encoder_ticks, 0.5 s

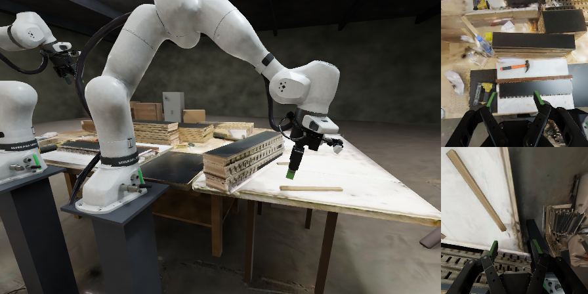R joints -49 32 -30 -107 26 123 4, 154 -851 91, 7 18 -98, -99 10 -5, 82. L joints 4 -63 7 -160 1 125 11, 347 332 403, 48 -2 -88, -2 -100 1, 91. Camera -503 -818 355, 91 30 -27, 31 -95 0
1488,2417,1701,834,2349,3443,2088,82,2094,1331,2129,227,2058,3474,2178,91

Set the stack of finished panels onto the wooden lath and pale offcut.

1439,2325,1626,697,2432,3297,2318,91,2094,1331,2129,227,2058,3474,2178,91
